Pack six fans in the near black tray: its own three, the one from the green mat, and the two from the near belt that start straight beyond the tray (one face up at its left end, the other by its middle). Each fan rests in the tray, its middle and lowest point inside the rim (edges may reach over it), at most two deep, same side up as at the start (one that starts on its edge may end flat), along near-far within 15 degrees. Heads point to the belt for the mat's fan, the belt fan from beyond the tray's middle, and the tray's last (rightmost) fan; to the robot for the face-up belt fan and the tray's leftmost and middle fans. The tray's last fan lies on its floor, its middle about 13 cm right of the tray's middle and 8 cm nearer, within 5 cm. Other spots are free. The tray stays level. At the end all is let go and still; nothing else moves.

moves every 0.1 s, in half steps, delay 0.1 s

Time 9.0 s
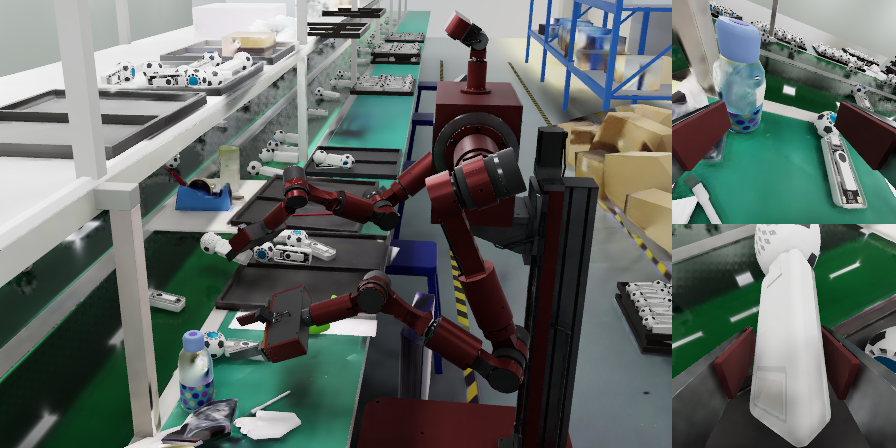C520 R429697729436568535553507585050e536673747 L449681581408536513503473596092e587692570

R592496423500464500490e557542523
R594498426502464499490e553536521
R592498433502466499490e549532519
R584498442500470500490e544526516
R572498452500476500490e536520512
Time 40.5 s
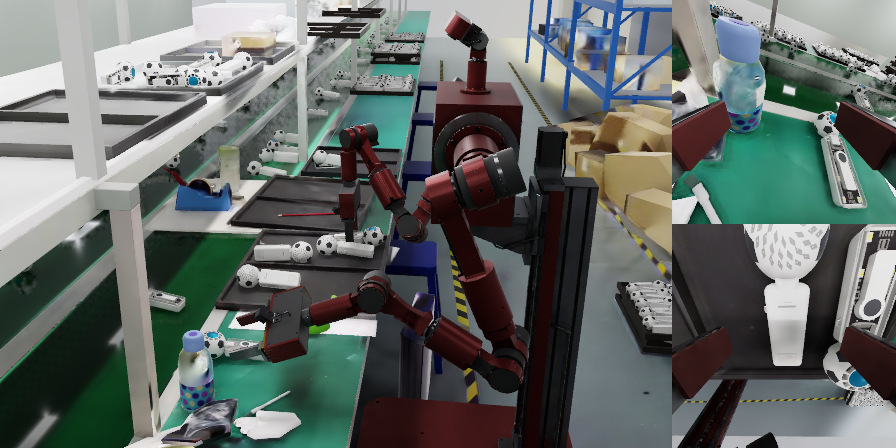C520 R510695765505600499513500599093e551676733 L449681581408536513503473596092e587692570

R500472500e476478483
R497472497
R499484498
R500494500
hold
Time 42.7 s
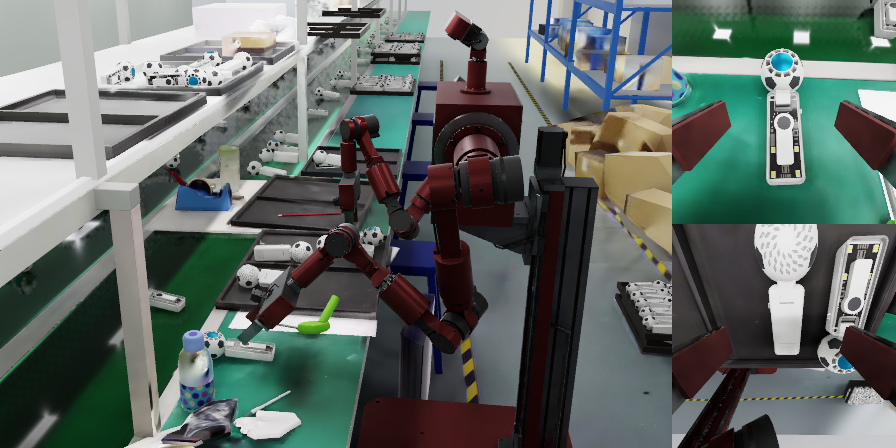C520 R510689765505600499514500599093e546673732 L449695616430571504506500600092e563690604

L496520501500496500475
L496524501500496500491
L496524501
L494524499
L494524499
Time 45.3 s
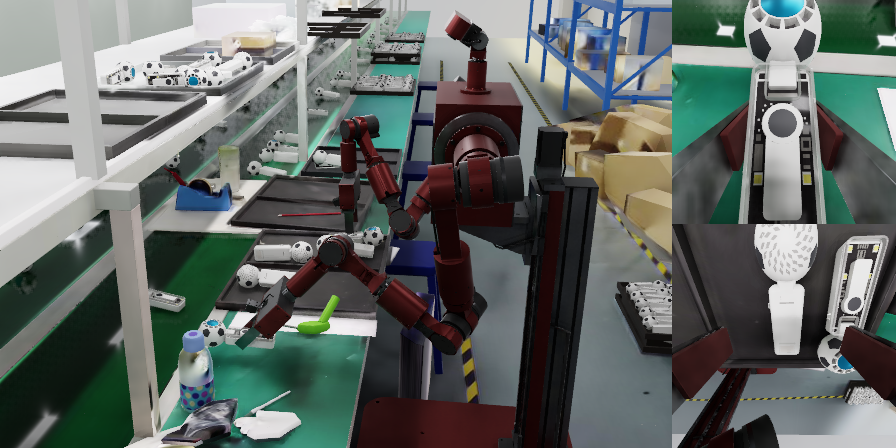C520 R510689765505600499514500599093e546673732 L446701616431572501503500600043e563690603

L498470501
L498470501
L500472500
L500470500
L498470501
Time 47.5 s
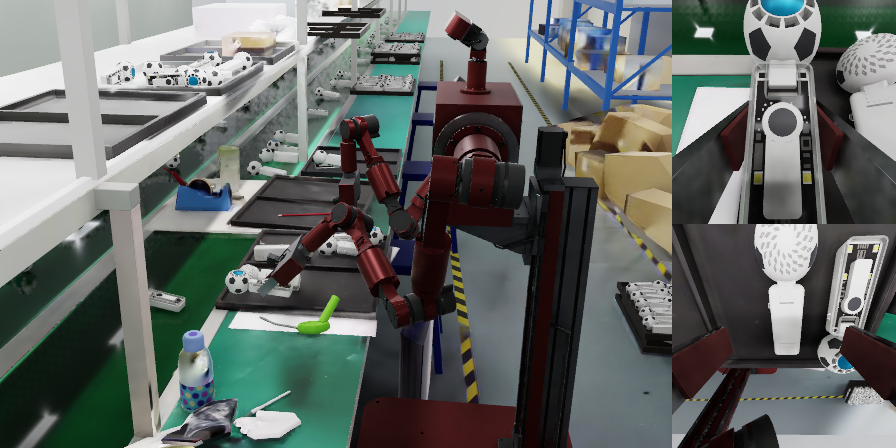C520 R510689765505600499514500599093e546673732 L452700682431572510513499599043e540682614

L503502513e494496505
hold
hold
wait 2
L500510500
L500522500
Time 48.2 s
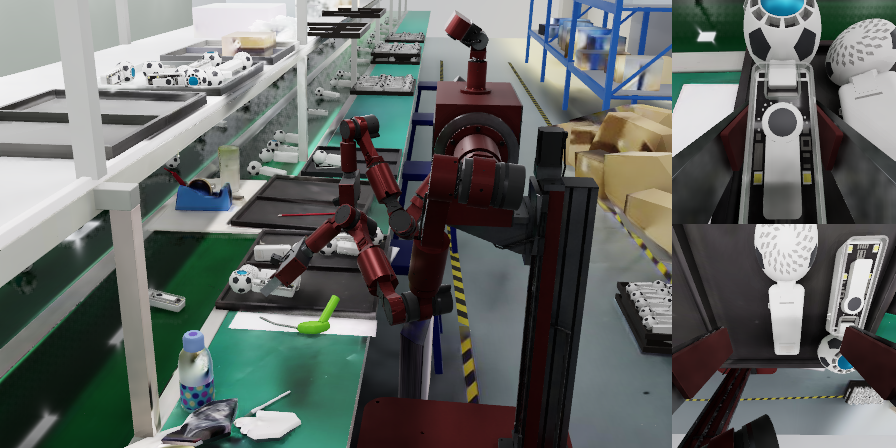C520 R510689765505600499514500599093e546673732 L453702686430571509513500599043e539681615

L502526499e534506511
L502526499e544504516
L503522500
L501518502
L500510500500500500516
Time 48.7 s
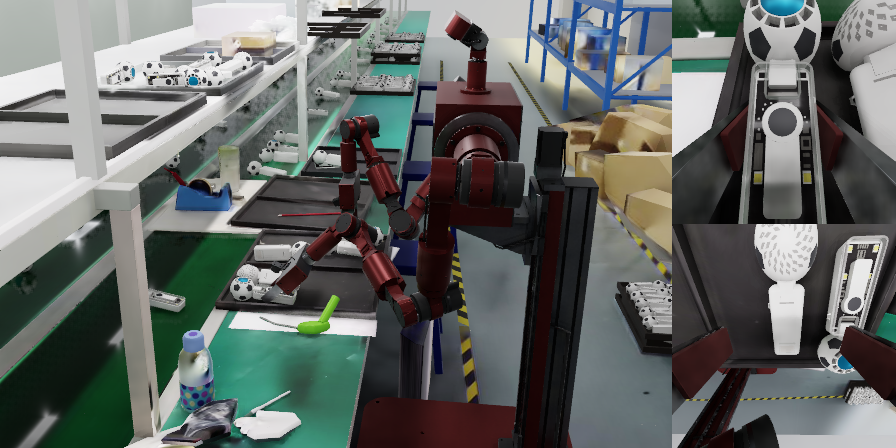C520 R510689765505600499514500599093e546673732 L454708686430571509514500599043e544682616

L500504500500500500516e515498509
L500500500500500500511e513498510
hold
hold
hold
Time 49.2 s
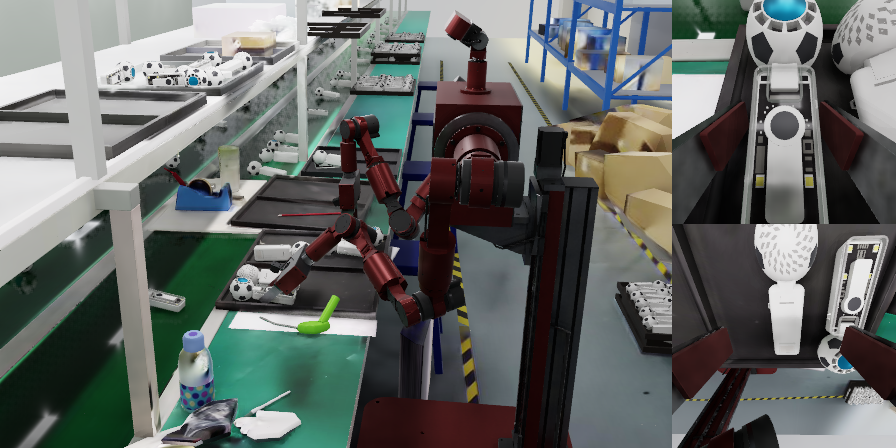C520 R510689765505600499514500599093e546673732 L453708686430571510513500599060e546682617

L500488500
L500476500
L500472500
L500472500e520490525
L500472500e524490530
L503474500
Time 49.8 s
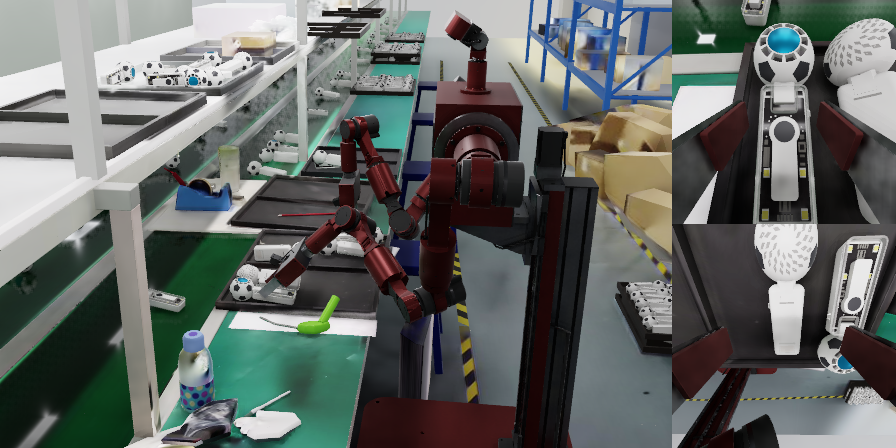C520 R510689765505600499514500599093e546673732 L453702686430571510514500599060e547681620

L500472500
L500472500
L500472500e512488524
L500470500e516486526
L500472500
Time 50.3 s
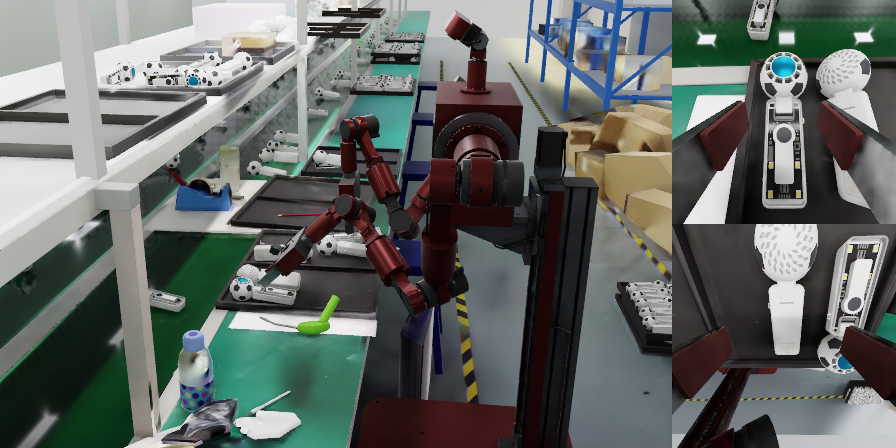C520 R510689765505600499514500599093e546673732 L453694686430571510514500599060e549678625

L500472500
L500472500
L500472500
L500484500e511490517
L500494500e513494513
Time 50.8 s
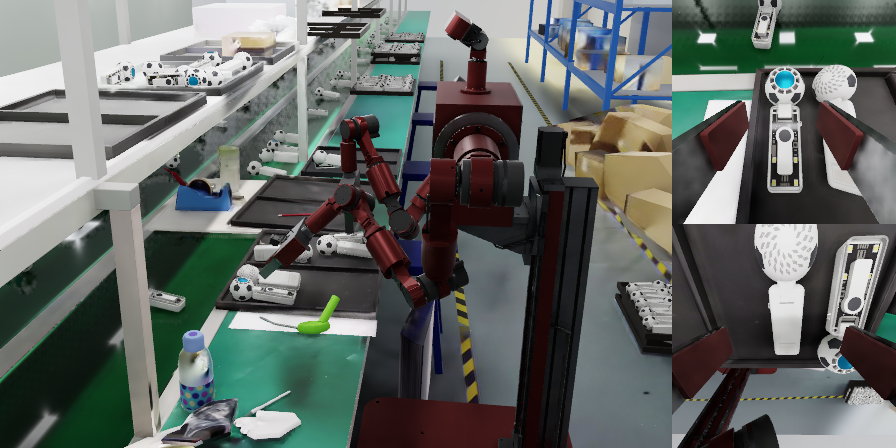C520 R510689765505600499514500599093e546673732 L453688686430571509514500599060e549676628

hold
hold
hold
L489504499497500500500e491496502
L459508497493502498500e466490502
L421512492490506498500e434480502
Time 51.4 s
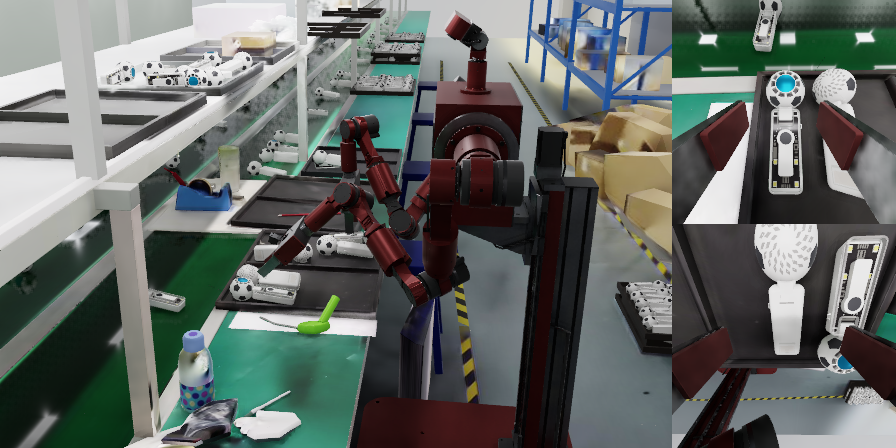C520 R510689765505600499514500599093e546673732 L451688685430571508513502599060e548674630

L387510484486506496500e410466503
L366502480487506493500e393450504
L357490477492506491500e384436504
L362478476498506488500e389424503
L374466481503506487500e397416503
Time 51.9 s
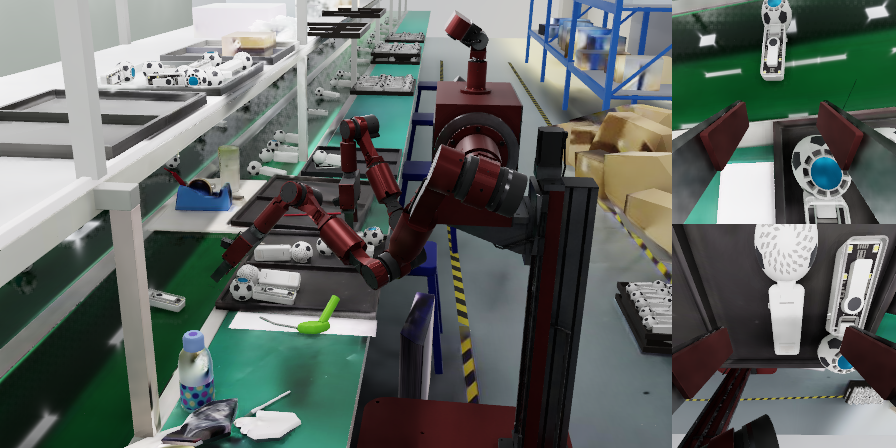C520 R510689765505600499514500599093e546673732 L420690681436577505520510597060e525663631

L393458489508506488500e410414503
L418454497511506491500e430422503
L443458503511504494500e450438502
L468472505507502497500e470458501
L487486503e487482500
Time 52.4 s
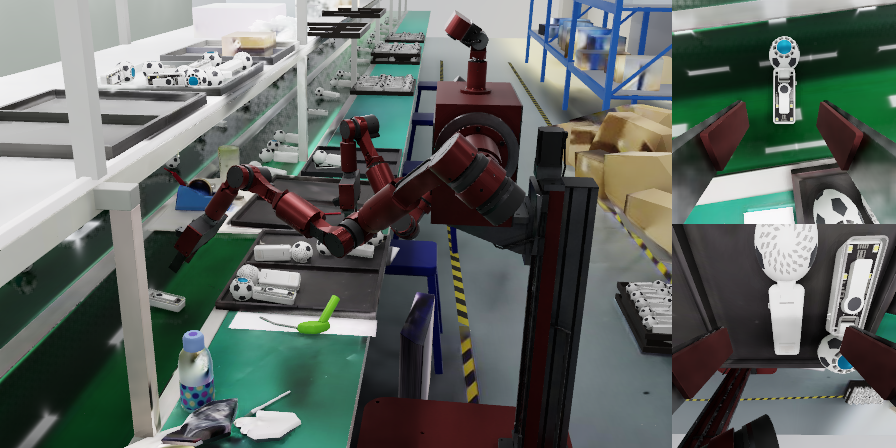C520 R510689765505600499514500599093e546673732 L398681679444582514526501597060e506645631

L497494500
L500500500
hold
hold
L500512500500500500508
L501524502500500500508
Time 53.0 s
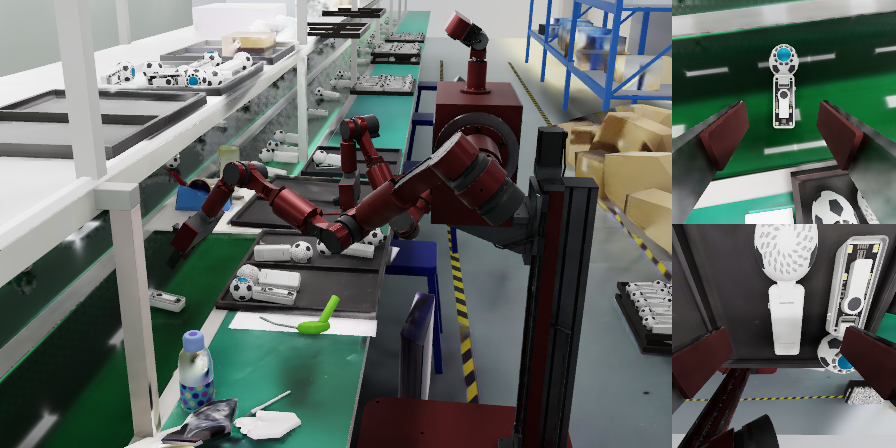C520 R510689765505600499514500599093e546673732 L397680679444582515526501597062e504643631

L500528500
L500528500
L500528500
L500528500
L500528500
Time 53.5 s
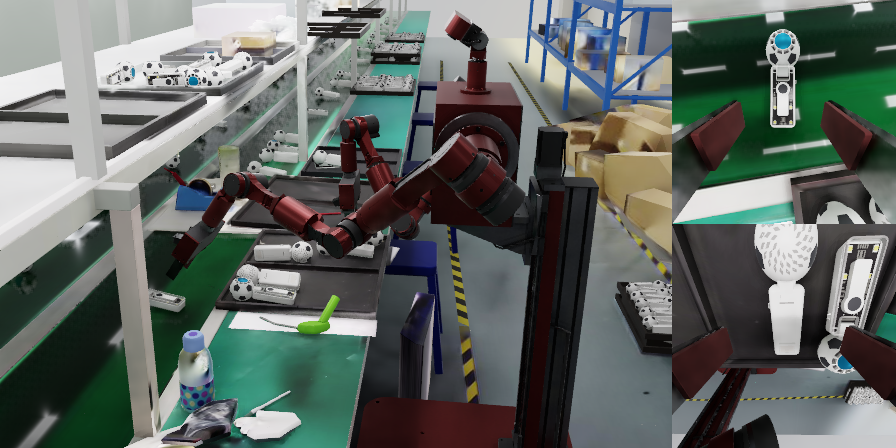C520 R510689765505600499514500599093e546673732 L397687679444582515526500597067e505646630

L500528500
L500528500
L500528500
L501528502
L501528502
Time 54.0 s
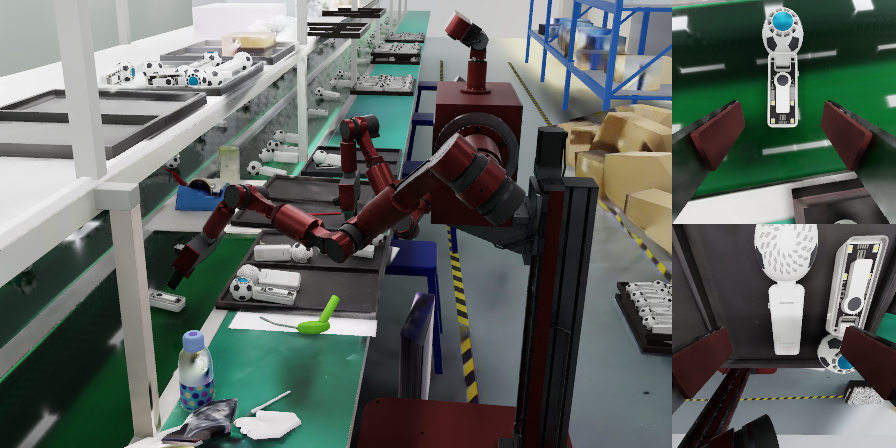C520 R510689765505600499514500599093e546673732 L397695680444582515526500597067e506648629

L500528500
L499528498
L497528500
L496528501
L494526502
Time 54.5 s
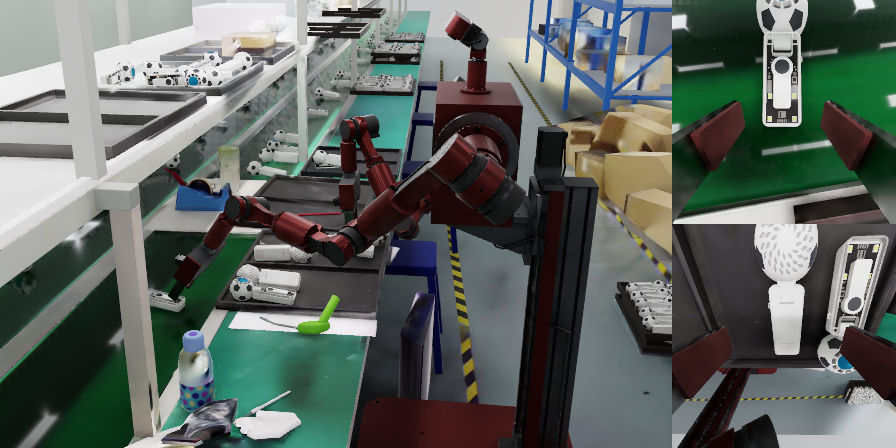C520 R510689765505600499514500599093e546673732 L397702680445582515526500597067e506649628

L494524502
L494514502
L494514502
L494516502
L493514501
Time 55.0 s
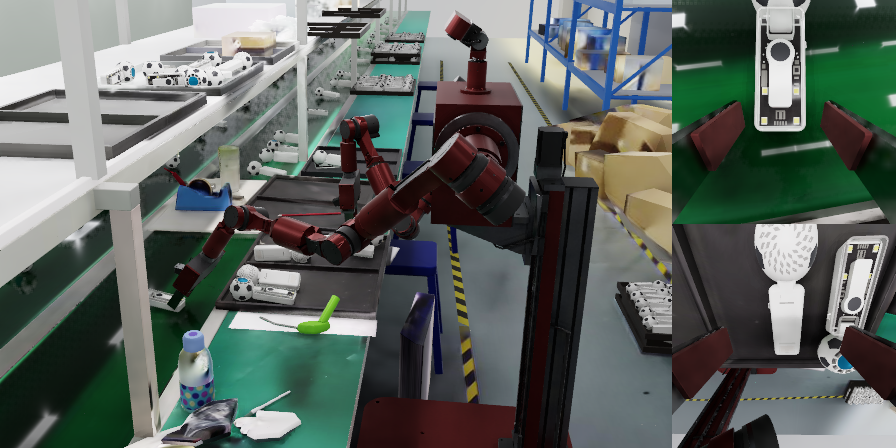C520 R510689765505600499514500599093e546673732 L396708680445582515526500597067e504648627

L493514501
L494514502
L496512501
L494510502
L496506501500500500460
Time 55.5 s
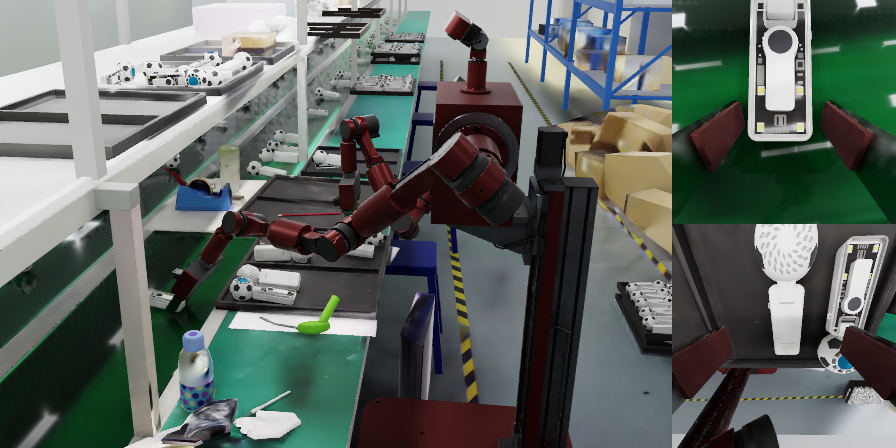C520 R510689765505600499514500599093e546673732 L395712680445582515526500597067e502646626

L498500501500502500460
L500500500500500500460
L502500499500500500460
L500500500500500500460
L500500500500500500460
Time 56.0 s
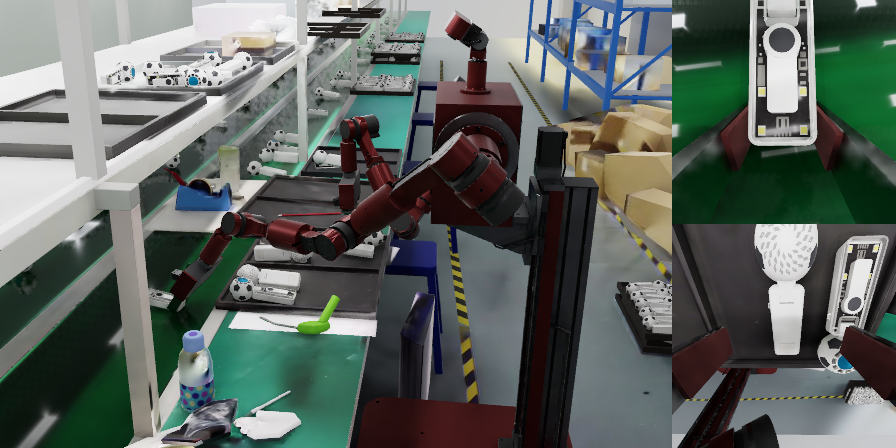C520 R510689765505600499514500599093e546673732 L394712680445582515526500597043e501645626

L500488500
L500478500
L500472500
L500472500
L500484500
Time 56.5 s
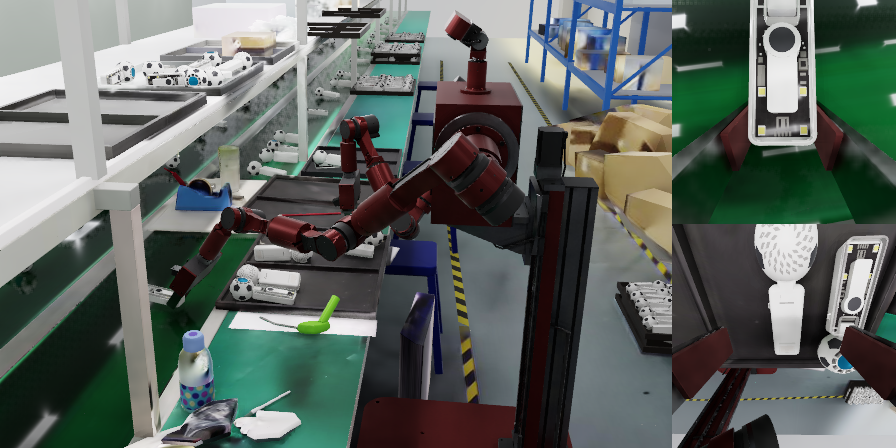C520 R510689765505600499514500599093e546673732 L394708680445582514526501597044e502645626

L501496502
hold
hold
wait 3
L500498500499502498490e497496500
L503494500497506497490e495498497
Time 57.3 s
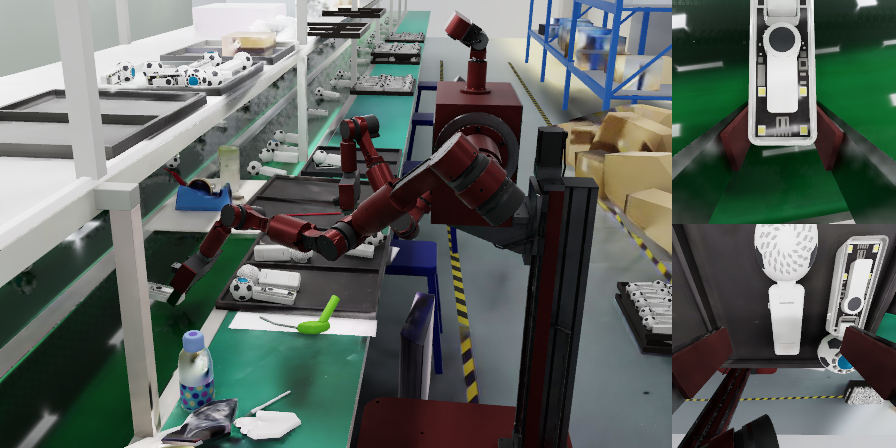C520 R510689765505600499514500599093e546673732 L394707680445582514526501596044e502645626

L507486499495510497490e495502494
L514482501492518496490e495504491
L522478505491524495490e494506489
L533474512489530493490e491506486
L544470519488538492490e489506483
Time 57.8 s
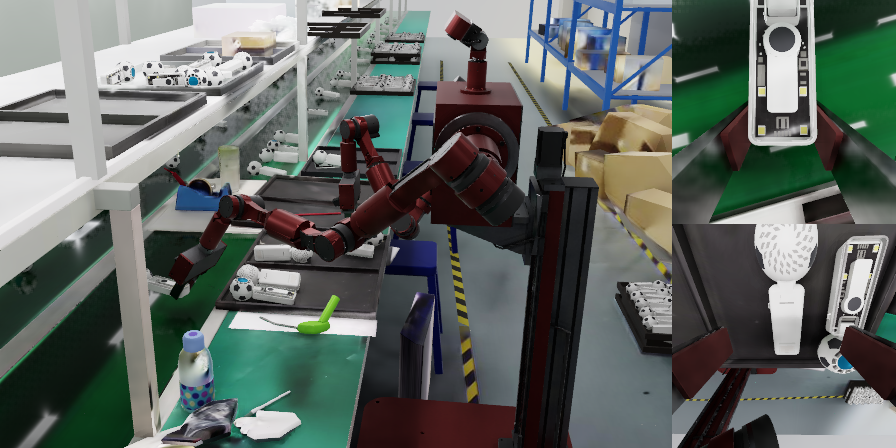C520 R510689765505600499514500599093e546673732 L398702681451585517542505591044e500646625

L554468523488546492490e488504482
L570468529488554492490e489506480
L583468533487562490490e489506480
L599468533487568490490e488504482
L612468530488572492490e489508480
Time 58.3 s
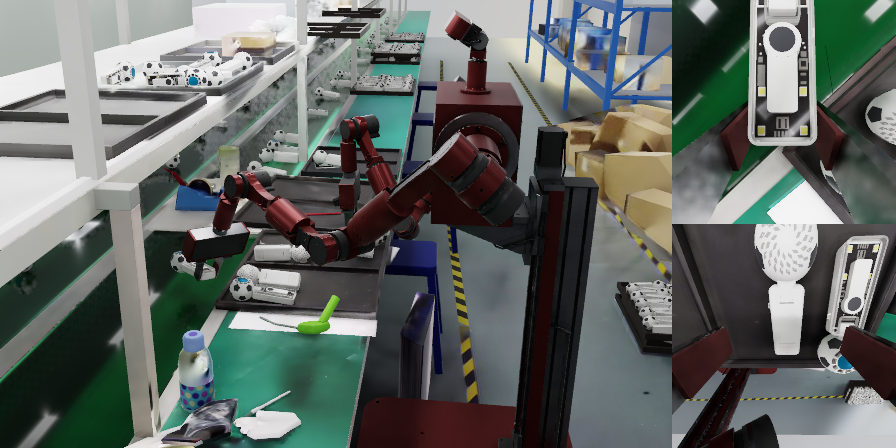C520 R510689765505600499514500599093e546673732 L417694689470591527581509558043e498647620

L620472524489578493490e491508479
L628476515489580493490e492506481
L630480505489580493490e491506482
L627484495489578493490e492504483
L622486486491574495490e493504485
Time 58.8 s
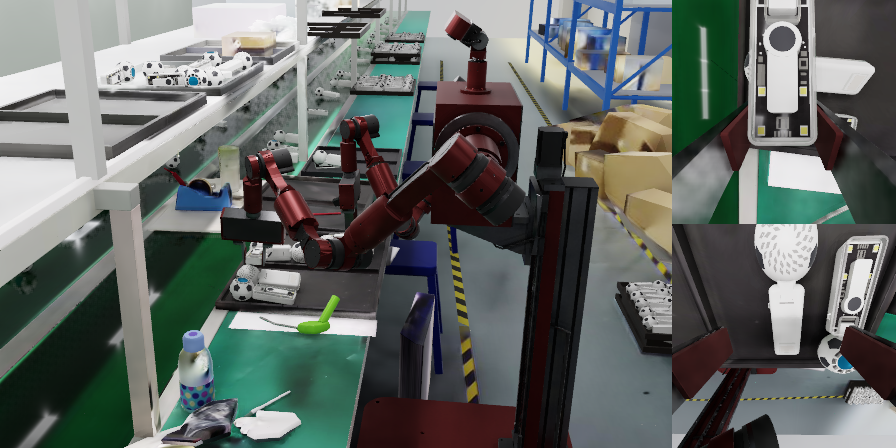C520 R510689765505600499514500599093e546673732 L450686694497595530599506488043e495649615

L610488477493570495490e494506487
L592492474493560495490e496504488
L575494475495548497490e495502491
L555496479496536498490e497502493
L530498486496522498490e497500497
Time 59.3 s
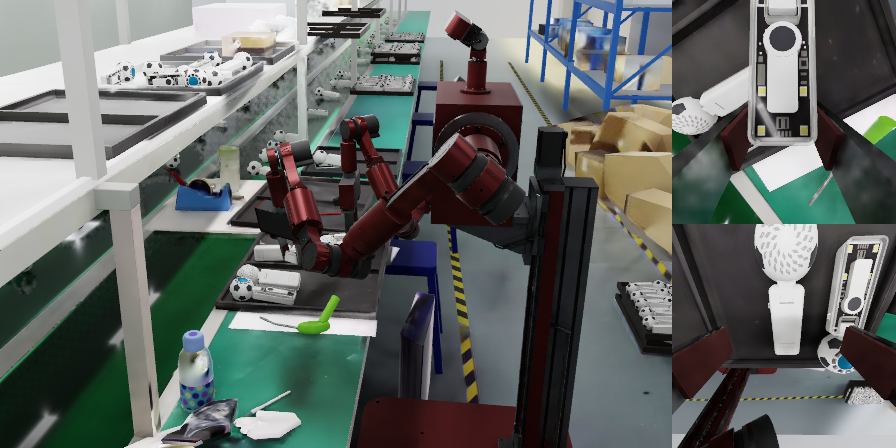C520 R510689765505600499514500599093e546673732 L475683688515597521578501438043e494650612

L511500494499508498490e498498501
hold
hold
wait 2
L506508501500518500490
L508516501500534500490
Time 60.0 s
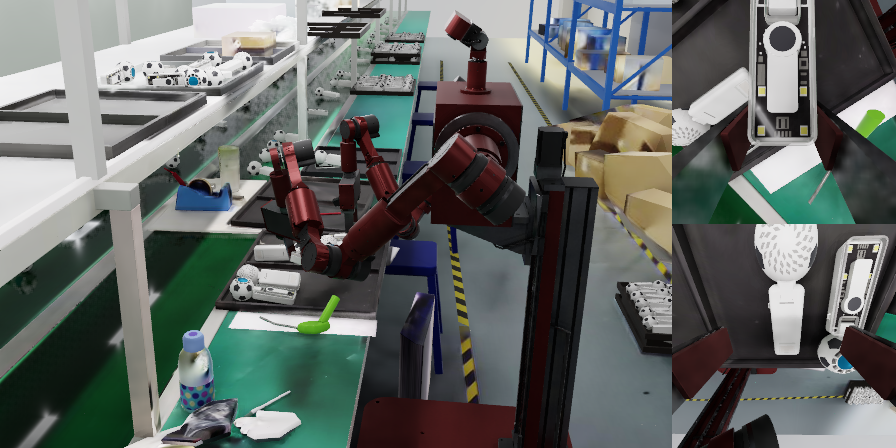C520 R510689765505600499514500599093e546673732 L478684687518597518572500431043e494650612

L510518500499538498490
L510516500500538500490
L510516500500538500490
L510518500500538500490e508496519
L510518500500538500490e512500521
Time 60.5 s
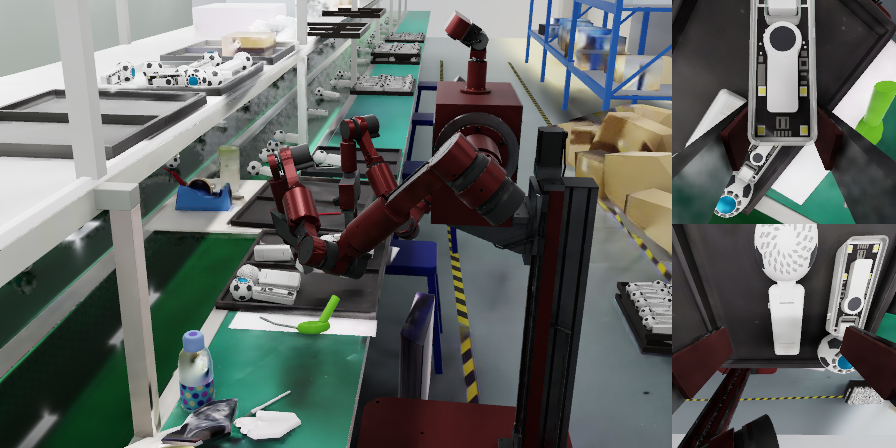C520 R510689765505600499514500599093e546673732 L481689686524597511543499410043e492647612

L511518501500538500490
L510518500500538500490
L510518500500538500490
L510518500498538501490e515500524
L510522500498536501490e520504528
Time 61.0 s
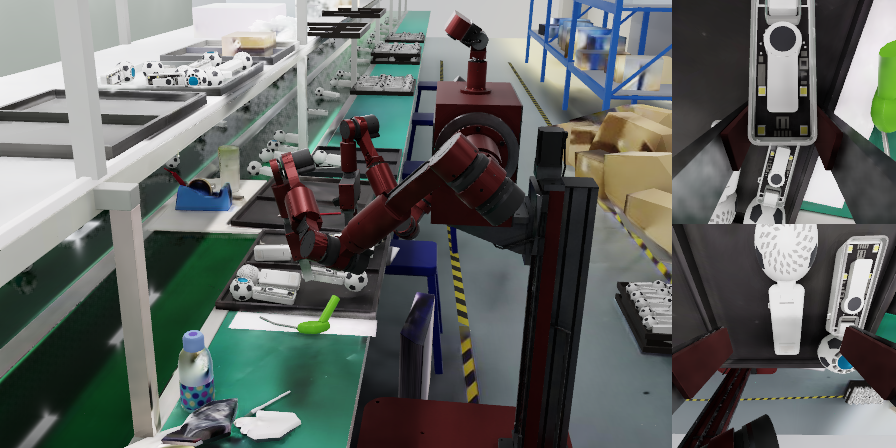C520 R510689765505600499514500599093e546673732 L483694686525597501504500400043e494646617

L510524502499530498490
L506526501499524498490
L501524502500512500490
L498522501e522520511
L497520500e526522513
